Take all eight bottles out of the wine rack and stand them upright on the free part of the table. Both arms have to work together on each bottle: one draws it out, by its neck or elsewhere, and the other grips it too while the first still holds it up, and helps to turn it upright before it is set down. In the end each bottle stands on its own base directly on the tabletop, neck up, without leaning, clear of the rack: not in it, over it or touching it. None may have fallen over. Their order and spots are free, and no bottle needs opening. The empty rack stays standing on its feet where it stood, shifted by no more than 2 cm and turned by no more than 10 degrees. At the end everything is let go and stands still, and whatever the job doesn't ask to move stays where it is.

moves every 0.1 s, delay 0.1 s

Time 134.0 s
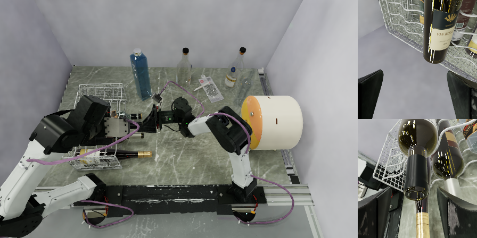C559 R459697362400498492493569572060 L427660347497575566502566425087

R480505506498503499500
R489505505498503498460
R494503506499502498460
R498502506499502498460
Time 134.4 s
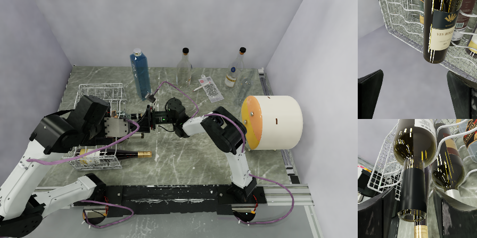C559 R455697362400499493494569572029 L427660347497575566502566425087

R500502505499501499471
R500502504499501499471
R500502504499501499471
R510503505
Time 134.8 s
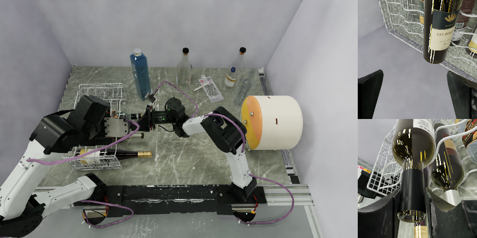C559 R455697363400499493494570572029 L427660347497575566502566425087

R519503505
R531503505 L512509502499500499500
R540503503 L525517504497500499500
R543503502 L530521506497500499500
R547502503499501497490 L533524510497496498500
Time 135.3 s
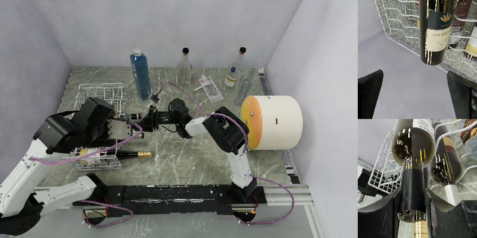C559 R460697363400498494494569572029 L431662346500577564499564423087

R545500502499502498490 L532525513497494497500
R540499501500503498490 L528522512499493496500
R541497502501504499490 L529524514498494495500
R539494503501505499490 L527524514498494494500
